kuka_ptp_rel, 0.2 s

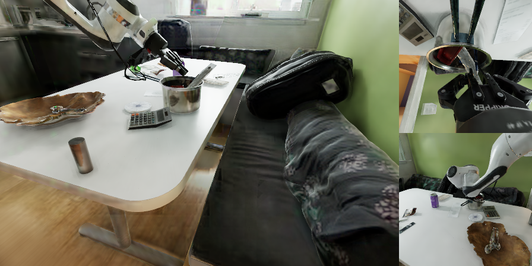R joints 29 63 -23 -63 -38 127 104, 819 57 133, 36 -68 -64, 88 47 -1, 23. Camera 262 -500 319, 66 55 -51, 65 -76 4

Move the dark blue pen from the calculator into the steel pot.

PTP_REL {A1 0.13, A2 -0.39, A3 0.00, A4 -0.23, A5 0.00, A6 -0.18, A7 -0.13}
GRIP(23.7)
